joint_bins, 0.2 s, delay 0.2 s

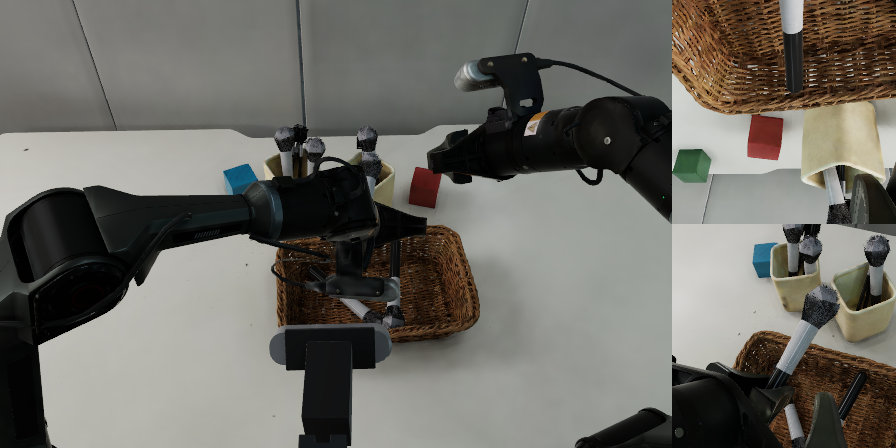R joints 23 63 -60 15 44 -8, 292 -153 347, 60 45 -66, 44 -87 -20, 50. L joints -62 109 -84 36 50 106, 302 -51 204, 55 -15 -82, 16 98 -7, 17. Camera -240 -1 834, 66 -2 -75, -3 -100 0

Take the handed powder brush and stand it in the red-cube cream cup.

129 149 103 133 141 153 125 128 118 135 151 119 120 0
